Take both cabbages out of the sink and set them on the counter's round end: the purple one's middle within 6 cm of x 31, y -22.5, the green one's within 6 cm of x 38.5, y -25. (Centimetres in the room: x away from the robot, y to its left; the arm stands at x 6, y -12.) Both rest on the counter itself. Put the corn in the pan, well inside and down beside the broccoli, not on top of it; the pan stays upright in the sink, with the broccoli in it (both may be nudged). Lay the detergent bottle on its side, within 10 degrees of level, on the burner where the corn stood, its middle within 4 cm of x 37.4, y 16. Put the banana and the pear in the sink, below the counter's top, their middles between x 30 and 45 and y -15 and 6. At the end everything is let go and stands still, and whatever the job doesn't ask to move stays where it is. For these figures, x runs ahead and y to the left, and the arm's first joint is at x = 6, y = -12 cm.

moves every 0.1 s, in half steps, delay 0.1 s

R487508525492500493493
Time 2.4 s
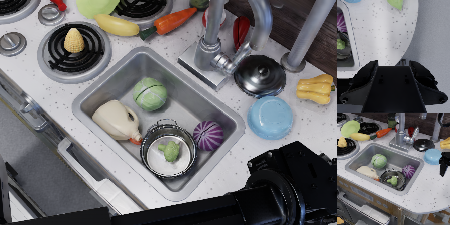C564 R533614272500600507429495570050

R480508549486502485493
R472508561486496485495
R470508568486494485500
R471510566484496483500
R473508563486496483500
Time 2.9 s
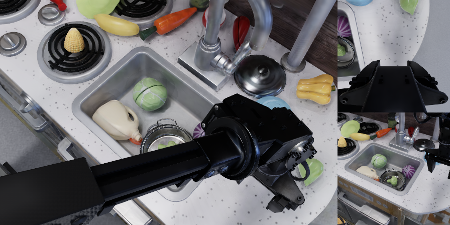C564 R528617283510599493429512570044

R471510566486496485506
R467514566484496485506
R471512564484494485505
R471510566484496485500
R472510570484496485500
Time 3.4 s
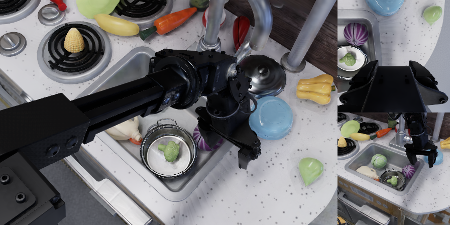C564 R520621297524595479431532565049

R473510565487496487500
R473518565486496485500
R473524563484498481500
R477524552484498485500
R485536536494498493500
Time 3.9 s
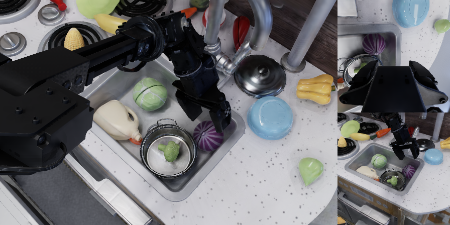C564 R514626311536586465435551557049

R494540522
R501538512
R503530512
R505522511
R504512509
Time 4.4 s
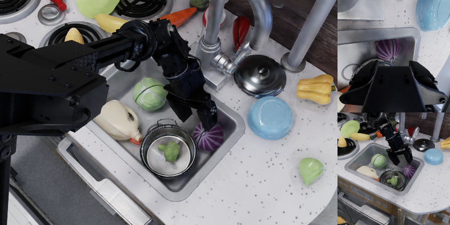C564 R511635314538584461435554554049

R507508505
R511506502
R513506501
R512506497
R513508495
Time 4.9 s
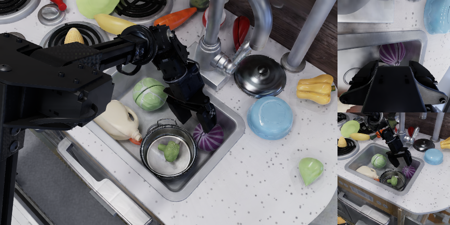C564 R512639315538584463435554554049

R512508497
R510502500
R508498500
R508494500
R508494500
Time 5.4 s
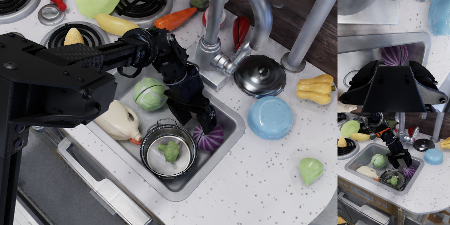C564 R512640315539584463434553553049

R508494500
R506496501
R504498501
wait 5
R503508497
R509518494
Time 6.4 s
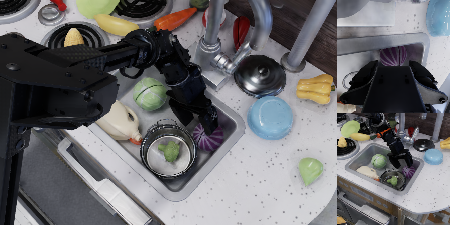C564 R513640315539585464435553555049

R513520495
R512524491
R512526491
R513524493
R507514496498500500495
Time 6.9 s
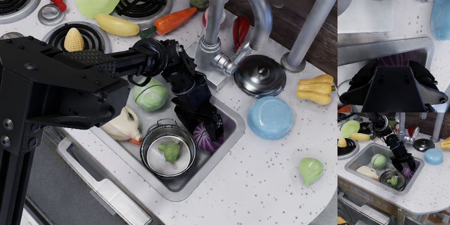C564 R515645314539585464435553555049

R503506497498500500495
R503504497498500500495
R503504497500500500506
R503504497
R504488501
R505474503
R505442503
R505416503
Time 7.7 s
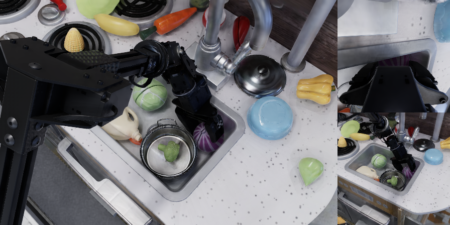C564 R515645314539585464435553554049

R505396503
R503396503
R499434504
R497474507
R497494503
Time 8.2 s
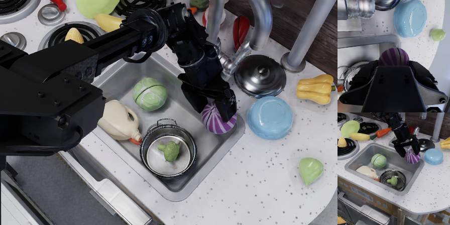C564 R518625314541584464436554555049

R497496503
R495498503
R495496503
R497498503
hold
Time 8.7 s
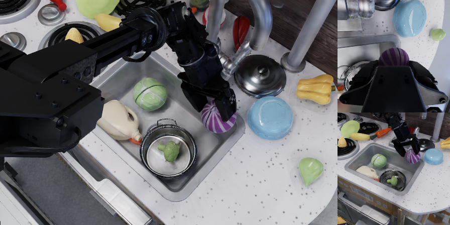C564 R517625314540584464436554555049

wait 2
R497492478
R495482458
R492486436
R496492427
R495496421
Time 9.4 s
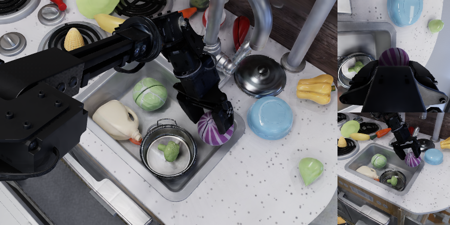C564 R515623306539585464435553555049

R495496421
R495496421
R493496422
R494500426
R496504435
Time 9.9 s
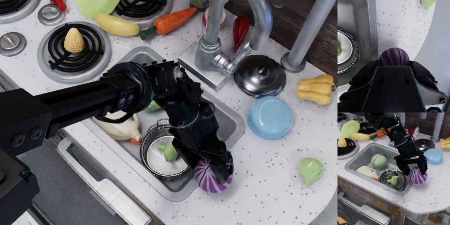C564 R514623288538585464435553554049

R496506446
R496504456
R496502464
R499502478
R499508488
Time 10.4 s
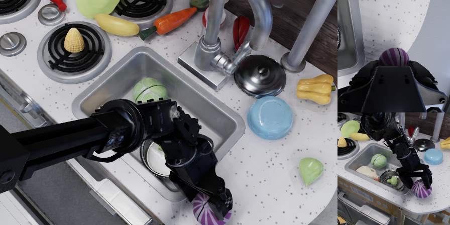C564 R513624277538585464435553555049

R501514494
R499518496
R499518496
R499520494
R498520492
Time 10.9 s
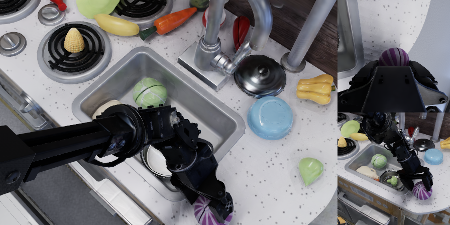C564 R513626277539585465435553555049

R499514494
R499508496
R499506496
R499504496
R499502496
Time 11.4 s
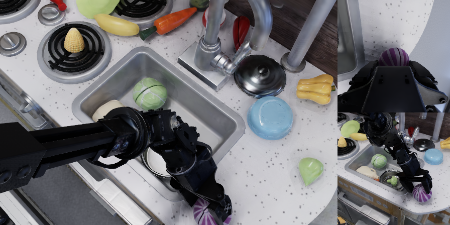C564 R513628277539585465435553555049

R499504496
R499502496
hold
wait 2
R500500500498500500514
hold
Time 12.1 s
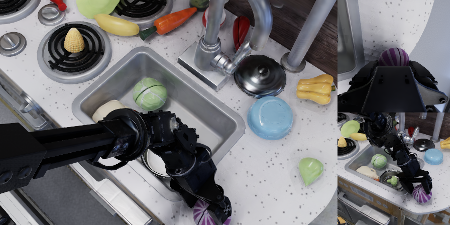C564 R513628277539585465435553555049

hold
hold
hold
R495484505
R488466509
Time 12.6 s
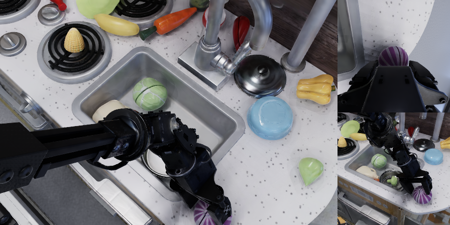C564 R513628276539585464435553554049

R485458514
R488452519
R494470518
R496486511
R497496505
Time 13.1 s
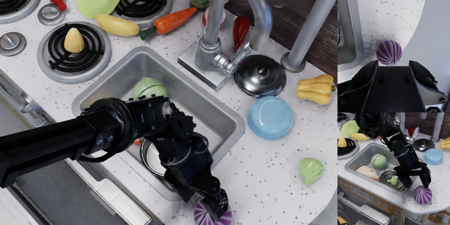C564 R511621277539584462436554555049

R499496504
R499496504
R499496504
R498496502
hold
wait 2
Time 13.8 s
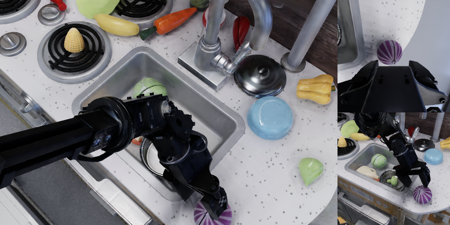C564 R511621277539584463436554555049

hold
R527492511508498508500
R555484519514494517500
R557484516513498513500
R559496510513502513500
R567504514512496518500
R575504514514498517500
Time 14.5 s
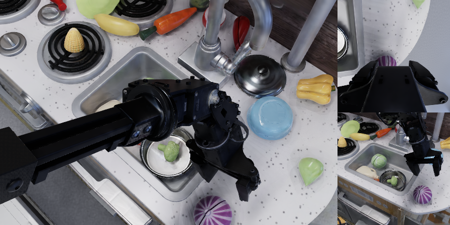C564 R521617284529592475425538554049

R575506514514498517500
R574506512513498520500
R575506514513498520500
R548508504508500510500
R548510504509500512500
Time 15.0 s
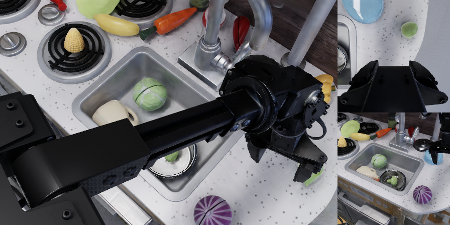C564 R538617290516598488418520554049

R555508510510496518500
R562510511512498516500
R546512502506500511500
R531522499504500507500
R521530502503500505500
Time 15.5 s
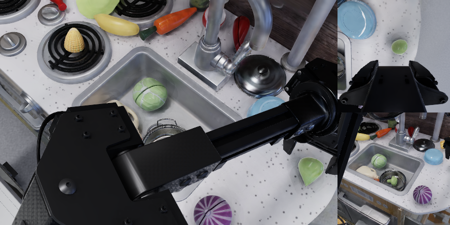C564 R549618293505600496415506552049

R516530499
R514526497501502504500
R514520497
R511518495501500504500
R509518496
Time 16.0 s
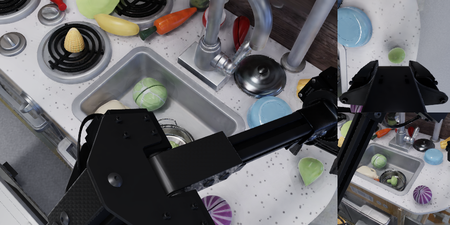C564 R552623295502600498414503551049

R509518496501502504500
R510518498
R507514496
R501510496
R501506496
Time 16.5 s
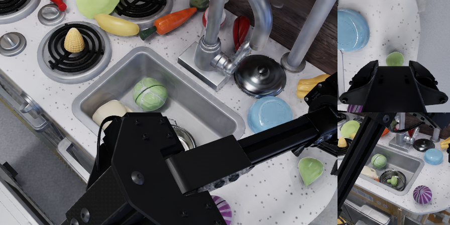C564 R554626295500600499414501551049

R501504496
R501504494
R501504494
R501504496
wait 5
R502516498
R499534496
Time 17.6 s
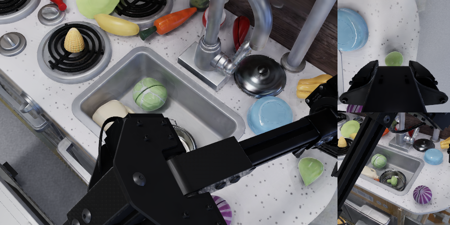C564 R554626294500600499414501552049

R497544495
R494550493
R497530497500498502494
R498512498500500502494
R498502500500500500488
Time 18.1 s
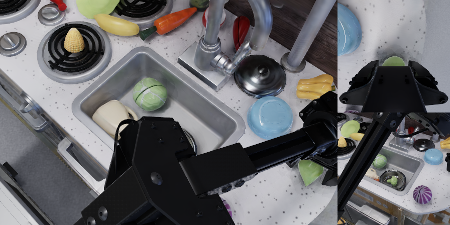C564 R554634293500600499414500551046

R500500500500500500488
R500500500500500500488
R500500500500500500488
R498500500500500500488
R500500500500500500494
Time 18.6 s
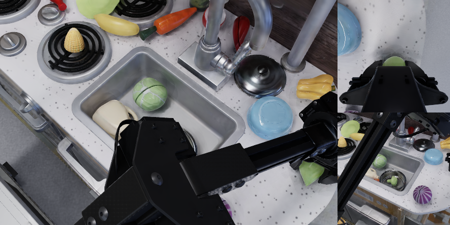C564 R554634293500600499414500551036

R500500500500500500494
R500488500500500500494
R500476500500500500504
R500458500
R500442502
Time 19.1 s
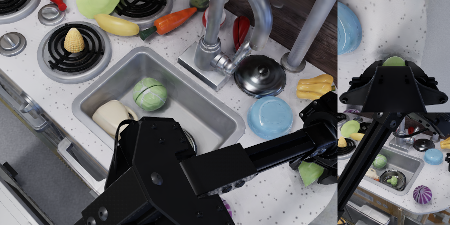C564 R553634293498600498414499551036

R504456501
R505478503
R502492502
R502494500
hold
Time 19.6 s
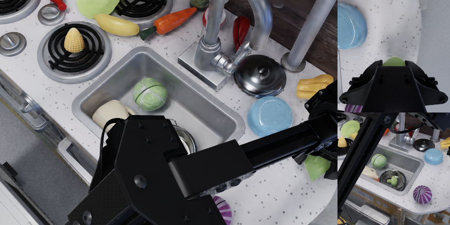C564 R553627293499600498414500551036

R502496502
hold
hold
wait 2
R472498510496504493500
R445500520494508483500
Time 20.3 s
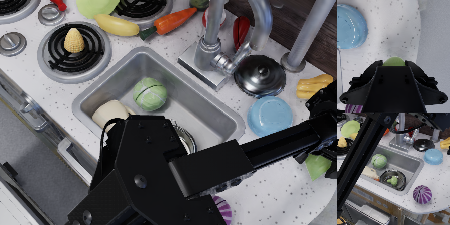C564 R553627293499600499415500552036

R428496528493506479500
R445496528495498487500
R445496530493500487500
R441500529492506481500
R428498534491504477500
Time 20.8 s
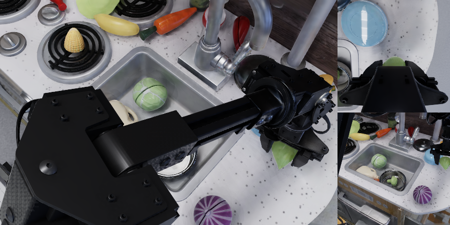C564 R541626297513599492420515558036

R427498541493502479500
R425498549494500483500
R428500544495500485500
R450500531496498491500
R454510533495498487500
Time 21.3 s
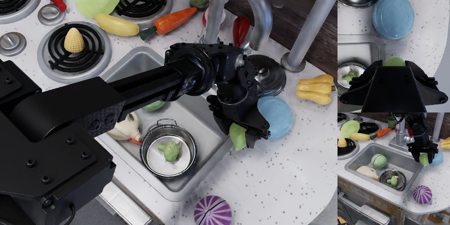C564 R525626305528595485428531561036

R449522538494504481500
R445528537492502483500
R457548530494496491500
R476568511496496499500
R486572501
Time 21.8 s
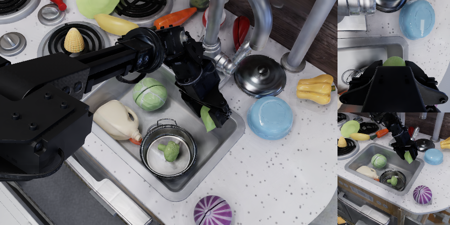C564 R516631314540590483434542563036

R491558498
R493546497
R495540497
R497534497
R497528497
